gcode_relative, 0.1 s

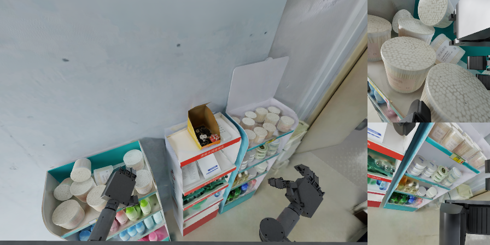R 422 -455 109, 72 16 -67, -17 98 5, 124, tips -60 -28 152, -102 -169 146, -78 -190 142, -6 -90 64. L 396 293 82, 8 50 -86, 95 23 22, 78, tips -57 70 137, -82 171 130, -48 174 130, -11 105 32. Base. Camera 55 0 778, 75 0 -66, 0 -100 0

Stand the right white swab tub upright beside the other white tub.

T1 G91 G1 X0.0 Y0.0 Z0.0 A0.0 B0.0 C0.0 S124.0
T2 G91 G1 X2.5 Y-0.3 Z0.1 A0.2 B-0.2 C0.0 S75.6
